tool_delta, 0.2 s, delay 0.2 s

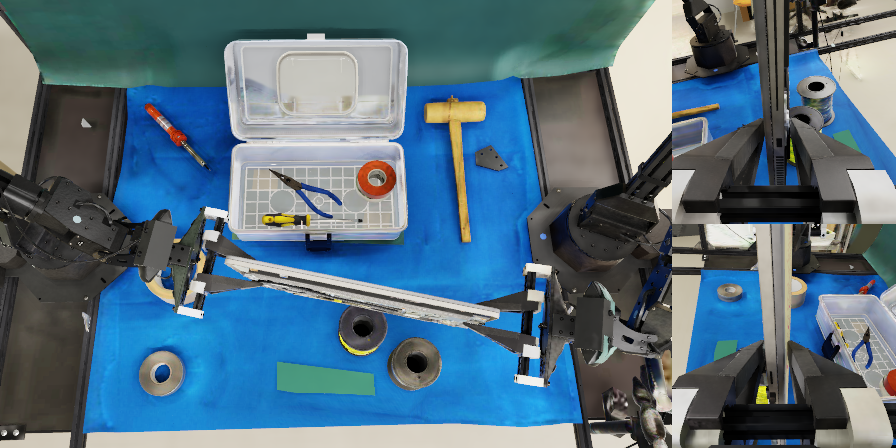R 186 729 124, -96 21 17, 15 -11 98, 15. L -105 765 189, 97 17 -19, -21 12 -97, 15. Camera 1001, 1 94 33, 100 -1 0

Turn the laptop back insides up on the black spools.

R493530504524502552485 L517519511513513440485
